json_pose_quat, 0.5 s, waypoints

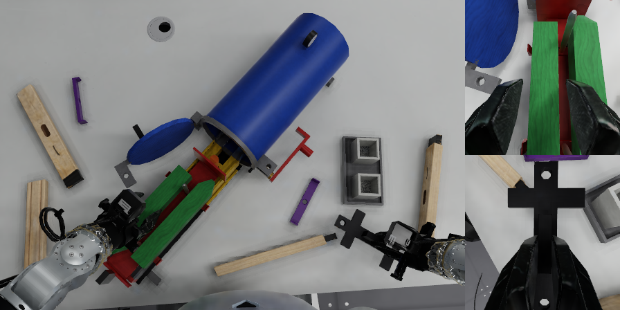R 137 -246 76, 27 51 -82, 86 -51 -4, 10. L 208 150 130, 50 -46 -73, -68 -73 0, 38. Camera 123 12 839, 23 -1 -97, -4 -100 0
{"right": {"position": [0.137, -0.246, 0.076], "rotation": [0.165, -0.832, -0.465, -0.254], "gripper": 0.010}, "left": {"position": [0.208, 0.150, 0.130], "rotation": [0.133, 0.866, -0.340, 0.343], "gripper": 0.038}}

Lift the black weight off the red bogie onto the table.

{"right": {"position": [0.122, -0.257, 0.051], "rotation": [0.108, -0.891, -0.376, -0.231], "gripper": 0.000}, "left": {"rotation": [0.132, 0.866, -0.339, 0.342], "gripper": 0.039}}
